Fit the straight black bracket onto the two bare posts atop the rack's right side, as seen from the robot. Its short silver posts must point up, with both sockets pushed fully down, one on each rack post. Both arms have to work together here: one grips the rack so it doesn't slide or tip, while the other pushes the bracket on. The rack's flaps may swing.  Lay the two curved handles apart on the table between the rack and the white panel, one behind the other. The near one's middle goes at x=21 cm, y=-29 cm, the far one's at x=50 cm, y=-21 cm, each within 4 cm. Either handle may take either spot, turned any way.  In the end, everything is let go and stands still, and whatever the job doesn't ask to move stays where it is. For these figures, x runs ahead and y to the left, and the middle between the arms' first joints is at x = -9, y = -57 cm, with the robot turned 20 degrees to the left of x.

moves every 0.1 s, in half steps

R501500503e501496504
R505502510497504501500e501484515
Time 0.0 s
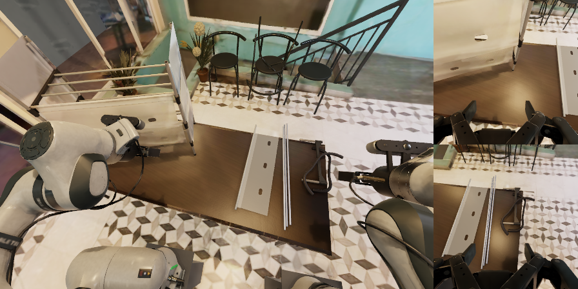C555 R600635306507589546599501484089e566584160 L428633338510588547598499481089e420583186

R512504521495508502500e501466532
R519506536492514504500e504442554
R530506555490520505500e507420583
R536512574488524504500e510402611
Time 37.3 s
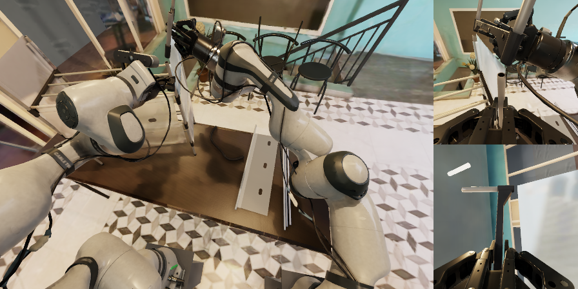C555 R454561418418465546462592502020e567618300 L455591388535542584592500462014e405562225

hold
R496500501501498503490
R489502502505498504490
R489504502503498503490
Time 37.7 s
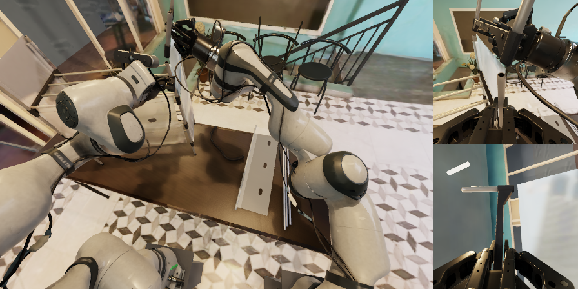C555 R453560418418465545462592502020e566618300 L455591388535542584592500462014e405562225

R492506504
R499508504
R503510503
R506514502
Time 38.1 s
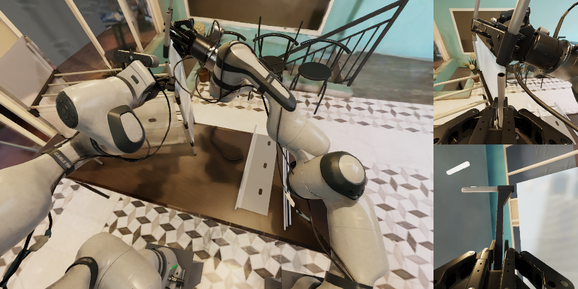C555 R452561418418465545462592502020e565618299 L455591388535542584592500462014e405562225

R504516499
R504518499
R505518498
R503518497504500506490
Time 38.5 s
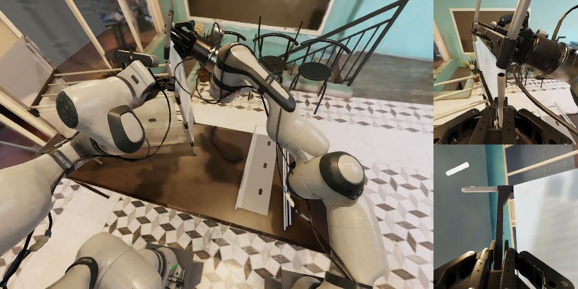C555 R452562419418465545462592501020e565619300 L455591388535542584592500462014e405562225

R504516495504500506490
R504520495504500506490e514522507
R504524495
R504522495
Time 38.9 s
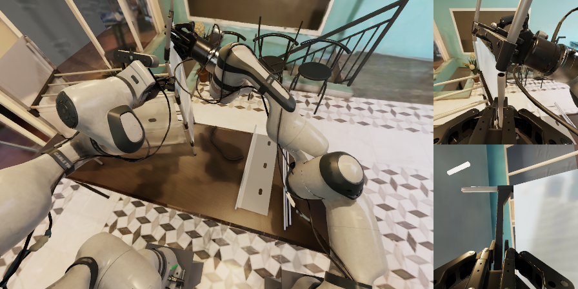C555 R452563419418464545461592502020e565620300 L455591388535542584592500462014e405562225

R504520495
R504520495
R504520495
R504520495
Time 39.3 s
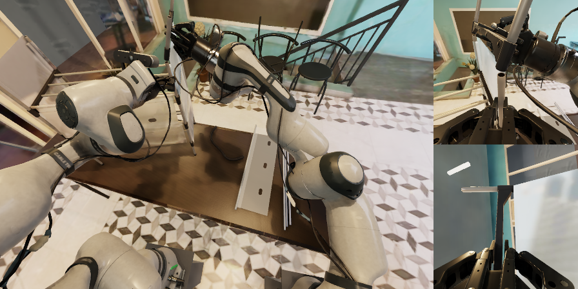C555 R452563419418464545461592502020e565620300 L455591388535542584592500462014e405562225

R504520495
R503520497
R501520496
R501518498
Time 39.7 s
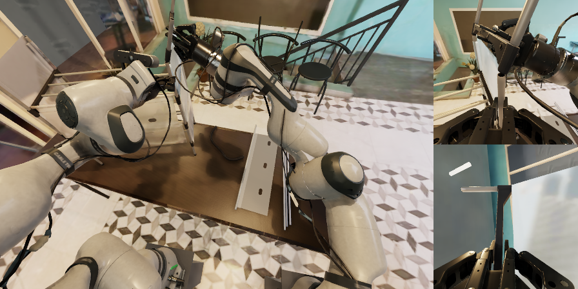C555 R453564418419462544458591501020e566621300 L455591388535542584592500462014e405562225

R500512500
R499512502
R499512502
R499512502
R497514501
R496514501503500497490
R490514503
R485514505
R482514509
R478512509
R478512509
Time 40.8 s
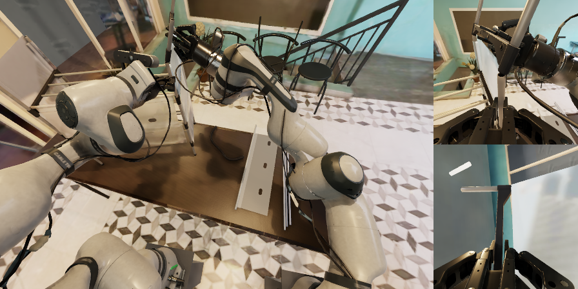C555 R452564418418462543458591501020e566622300 L455591388535542584592500462014e405562225

R478512509
R480514510
R480514510504502495490
R483514507504502495490
R487514506504502495490
R490514503504502495490
R496514501504502495490
R496514501504502495490
R496514501504502495490
R496514501504502495490
R496514501504502495490
R496514501504502495490
R496514501504502495490
R496514501504502495490
R496514501504502495490
R492512499
R488512498
R488510498504500489490
R488510498504500482490
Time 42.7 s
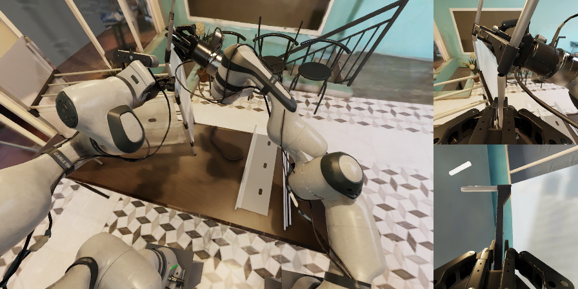C555 R452564418418462543458591501020e566621300 L455591388534542584592500462014e405562225

R490508499504502476490
R490508499504502472490
R491506501505500468490
R491506501504500465490
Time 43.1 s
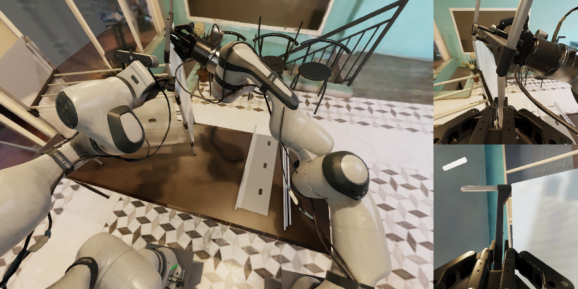C555 R451564418415468543467594503020e567617299 L455592388535542584592500462014e405562225

R490506503504500465490
R490508503502502465490
R490508503501502466490
R490508503501502466490
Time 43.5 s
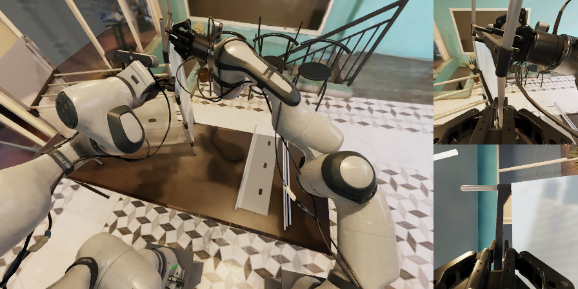C555 R450565417412478542478597504020e567611297 L455592388535542584592500462014e405562225

R490506503500502468490
R489506502500502468490
R490504503500502477490
R494500504500502483490
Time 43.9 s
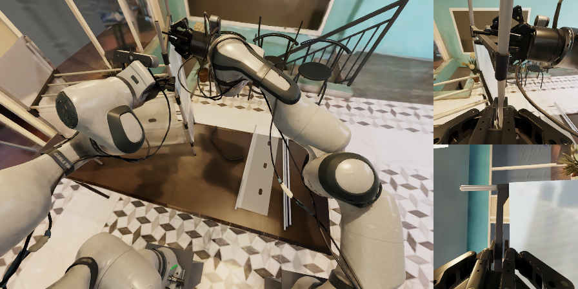C555 R449567417410489542490599505020e565605295 L455591388535542584592500462014e405562225

R496496505501502490490
R497488503503502492490
R497486503503502492490
R497486503503502492490
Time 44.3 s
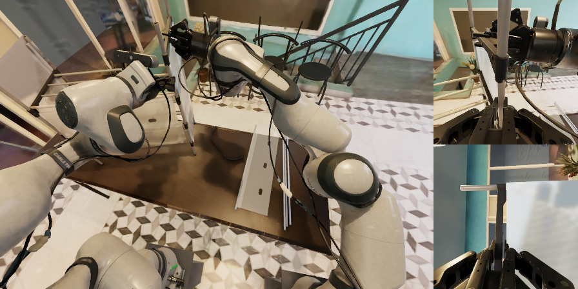C555 R449568418410490542491600504020e565605295 L455591388535542584592500462014e405562225

R497484503503502492490
R497484503503504492490
R497482501502504494490
R497482501502504494490
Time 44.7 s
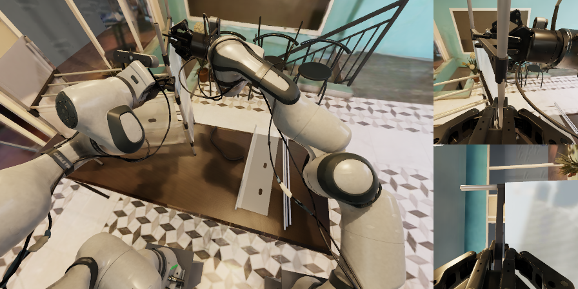C555 R449568418410491542491600504020e565605295 L455591388535542584592500462014e405562225

R499480502504504495490
R499480502504504495490
R499478502504504495514
R499478502504504495509
R508478503504504495509
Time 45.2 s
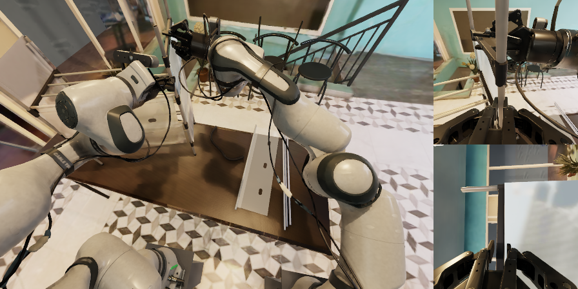C555 R449568418410491542492600504027e565605295 L455591388535542584592500462014e405562225

R514476503504504495500
R527476503504504495500
R535476502504502495500
R530476498504502495500
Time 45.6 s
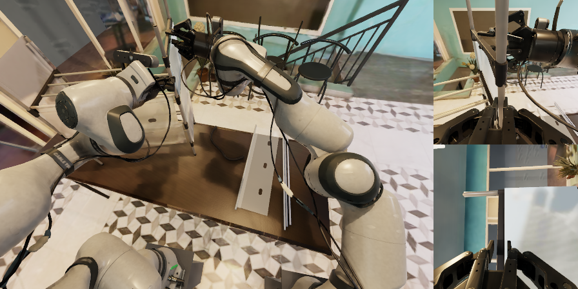C555 R452569420410491543492600504028e567605295 L455591388535542584592500462014e405562225

R528476493504500495500
R522476486504500495500
R520476486504498495500
R516476484504498495500
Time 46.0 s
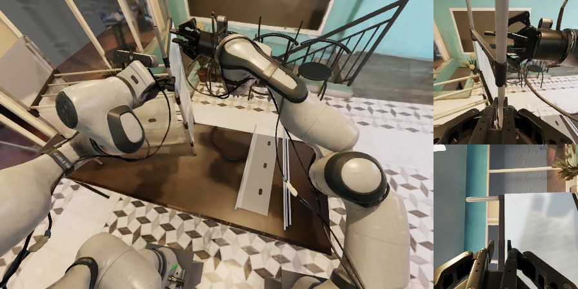C555 R456569420411491544492600504028e570605295 L455591388535542584592500462014e405562225

R516474484504498495500
R516474484504498495500
R518474485504498495500
R516476484504500495500
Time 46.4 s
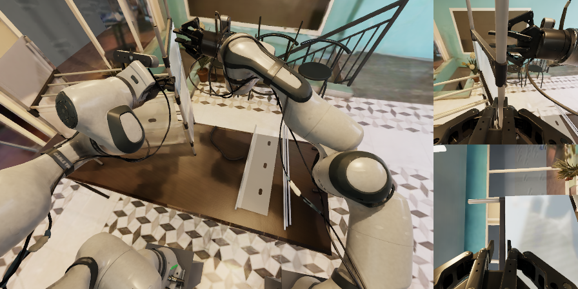C555 R458569420410491544492600504028e572605295 L455591388535542584592500462014e405562225

R510476484504500495500
R503476484504500495500
R501474485504500495500
R501474485
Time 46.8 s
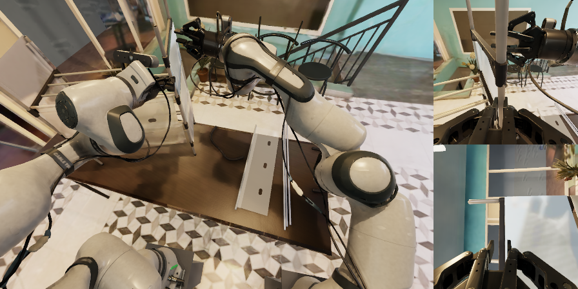C555 R459569420410492543493600503028e573604295 L455591388535542584592500462014e405562225

R500474487
R502474488
R502474488
R502474488
R502474488
R502474488
R503476491
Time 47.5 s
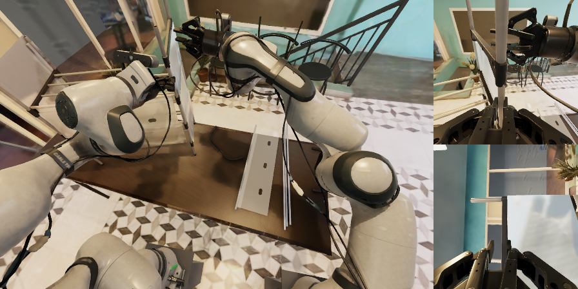C555 R459567419410492543493600505028e573603295 L455591388535542584592500462014e405562225

R503484492
R501496498
R500504500
R501508503
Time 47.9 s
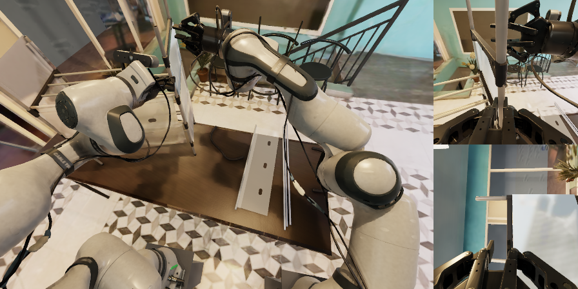C555 R459565418410492543494600506028e574602294 L455591388535542584592500462014e405562225

R501508503
R501506503
R501506503
R499506502
R499504504
R501504504
R501504504
R501504504
R501504504
R501504504
R502496505497504497471
R504486506496510492471
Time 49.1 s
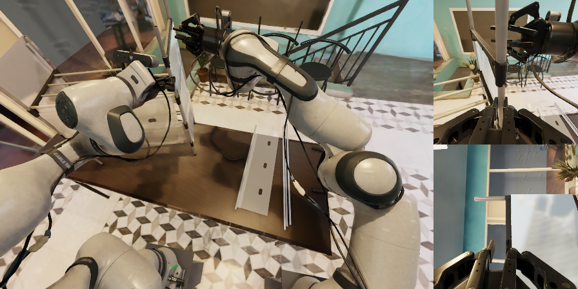C555 R459565418410493544494600505020e574602294 L455591388535542584592500462014e405562225

R499472504498508493475
R490460503499508496485
R478460501501506498494
R467466503
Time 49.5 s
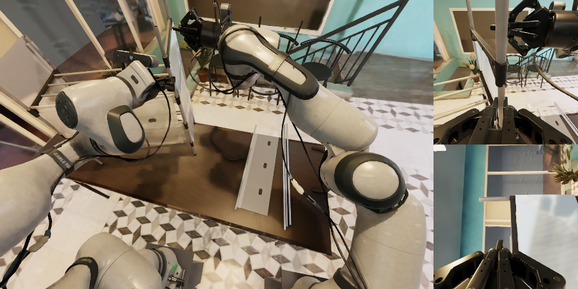C555 R459561418411495546497600504000e572598292 L455591388535542584592500462014e405562225

R460478505
R456484506
R455490508
R458494506
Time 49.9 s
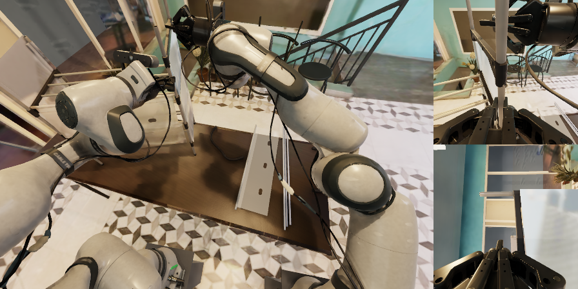C555 R453559417412496547497600504000e566598292 L455591388535542584592500462014e405562225

R464500506
R470506508
R478516509
R485526512
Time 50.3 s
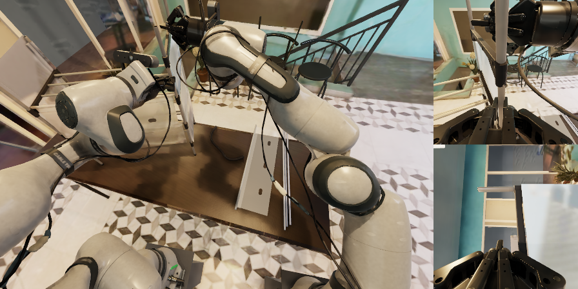C555 R450559417412496547497600504000e562599291 L455591388535542584592500462014e405562225

R490534511
R492540512
R490544509
R491542507
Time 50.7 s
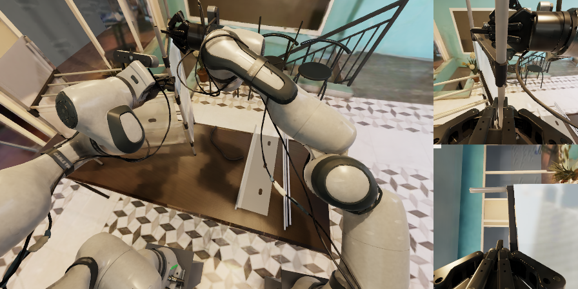C555 R449563418412497547498600502000e562600292 L455591388535542584592500462014e405562225

R494536506
R494534504
R494540504
R494546506
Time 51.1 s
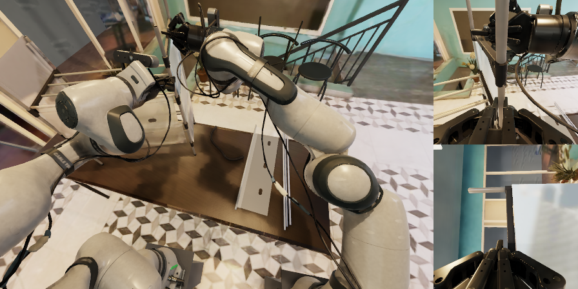C555 R449564418412496547497600502000e562600292 L455591388535542584592500462014e405562225

R492546506
R492550506
R492554506
R492552506
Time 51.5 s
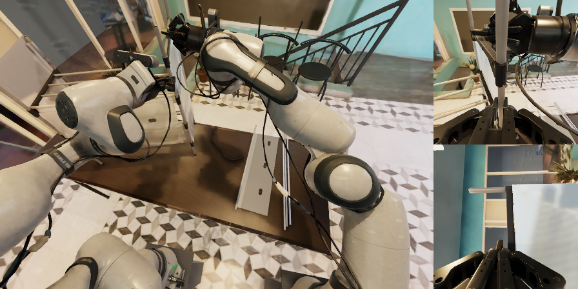C555 R449564418412495547496600503000e563601293 L455592388535542584592500462014e405562225

R492552506
R491552507
R491552507
R491552507
R491552507
R491552507
R491552507
R494532506 L499500502500498500531
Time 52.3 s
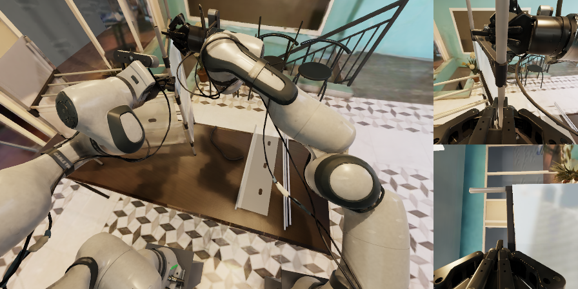C555 R449564418412495547496600503000e563601293 L455592388535542584592500462014e405562225

R498510506 L499498502500498500531
R508490507 L497494497500498500530
R519470507 L491474495504498501522
R534450506 L481452483506498502512
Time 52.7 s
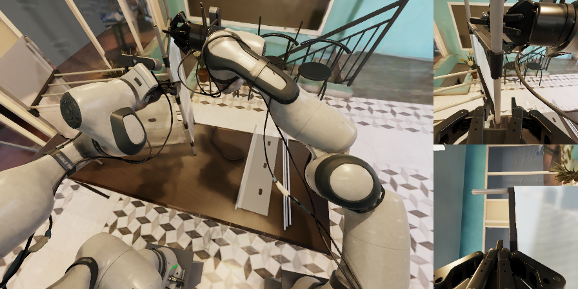C555 R451562418412495547496600504000e563600292 L457595387535545582593498462043e405562224

R545438505 L473436467508500503500
R556434503 L465418448510500501500
R564436504 L460406433510500501500
R570440506 L457402423510500501500
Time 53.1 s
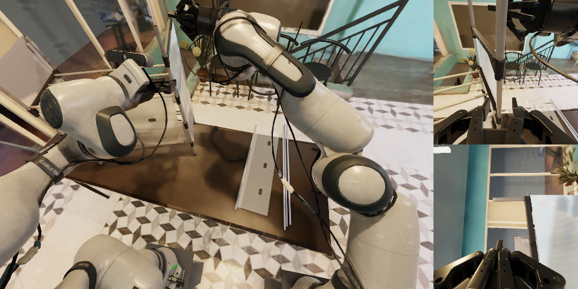C555 R460551418412494547496600504000e566596291 L454588381535545582592497462044e405564217

R571442504 L455404416509500503500
R547462504 L465426437509498503500
R523482502 L474446459509498505500
L481466481509498505500
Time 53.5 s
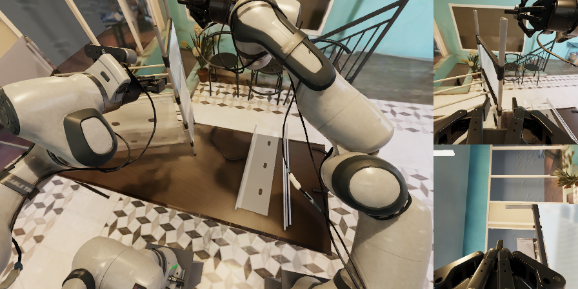C555 R468544419412495548497600504000e569593289 L450581372536545582592496461044e404570207

R491506501 L487474495509498505500
R491508501 L487474502509498505500
R491506501 L487472502509498505500
R491506501 L487468502509498505500
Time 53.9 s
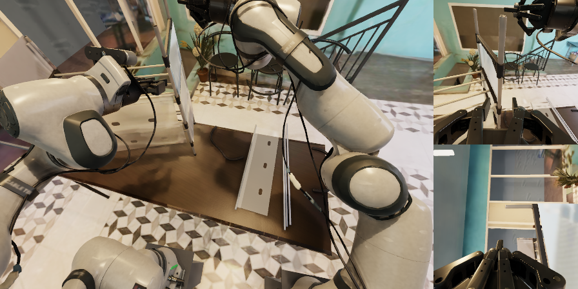C555 R468544419412495548497600504000e569593289 L451582372536545582592496461044e404570206

R491506501 L487468502509498505500
R491506501 L487468502509498505500
R491506501 L487468502509498505500
R492506504 L487468502509498505500
R494506504 L487468502509498503500
R498502506 L490474503508498503500
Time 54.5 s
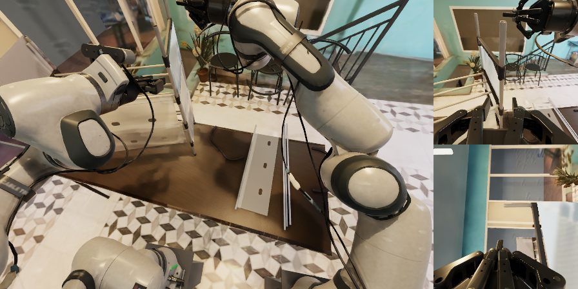C555 R467545418412496547498600504000e569593289 L449580371535544583592499462044e404570205

R501500504 L494482504
R502500505 L496488505
R502500505 L498490506
R502500505 L498490506
R502500505 L498490506
R502500505 L498490506
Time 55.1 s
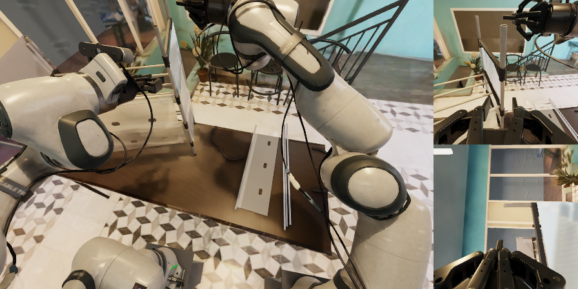C555 R467545418412496547498600504000e569593289 L449579371535544583592500462044e404571205

R502500505 L498492506
R501500504 L498494506
L499498504
L501500504
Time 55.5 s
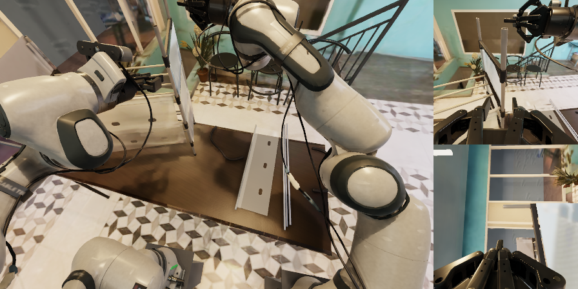C555 R468545419412496547497600504000e569594289 L449578371534543584592500462044e404571205

R498496499
R498496499 L501502504
R502506501501500496500e502502501 L501502504
R516534510505502485500e517498500 L501502504
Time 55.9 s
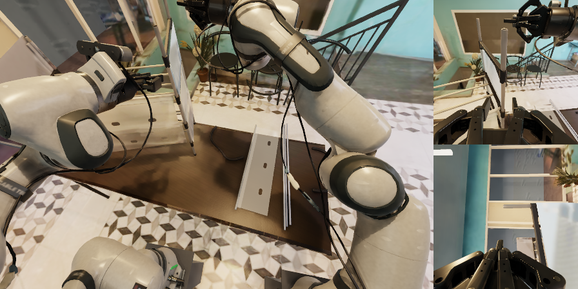C555 R468545419412496547498600504000e569594290 L449577371534543584593500462044e404571205

R541578523509504467500e539494497 L501502503
R579636536510508446500e570486493
R626700546511512426500e601476483
R681762546507512407500e628466468
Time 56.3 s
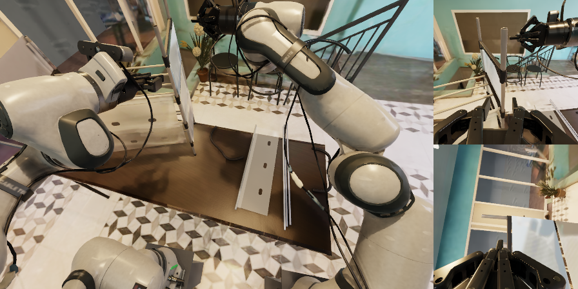C555 R479564427415514551521598507000e575595290 L449578372534543584593500462044e404570205

R644706525504508427500e602464468
R689744511497508418500e611458454
R630672493498504440500e577460457
R698736480491506423500e593452441
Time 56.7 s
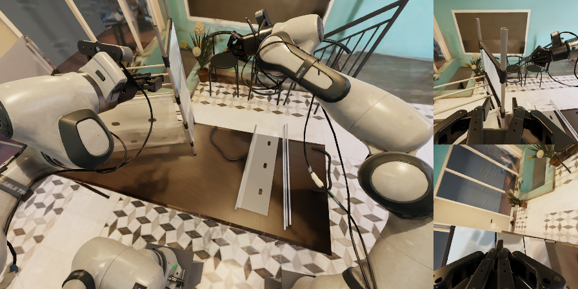C555 R504596433428542555552585503000e590593287 L449578372534543584593500462044e404570205

R649676474493504440500e567458449
R737748452483506426500e588452431
R679684448486504444500e563456442
R766748411474504429500e578450423
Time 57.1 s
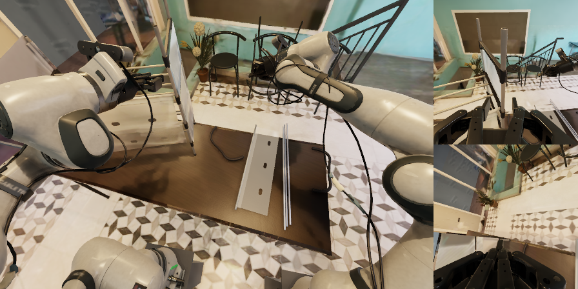C555 R535628432445565553574567494000e601591282 L449578372534543584593500462044e404570205

R694680418481500447500e554456436
R771732368467502436500e565450417
R692664387475500451500e540456434
R758708328462502444500e549450415
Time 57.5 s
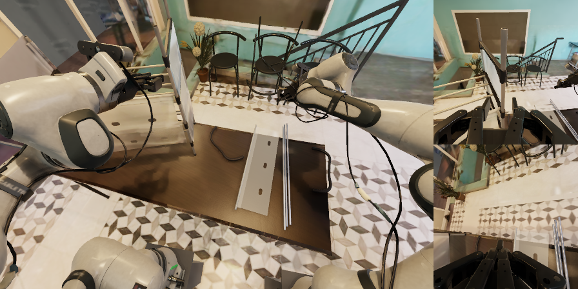C555 R572658420466583544588545482000e611588274 L449578372534543584593500462044e404570205

R679646359472498458500e528456431
R730680299459500454500e534452416
R656622340470496466500e518458436
R692646285459498465500e521454423
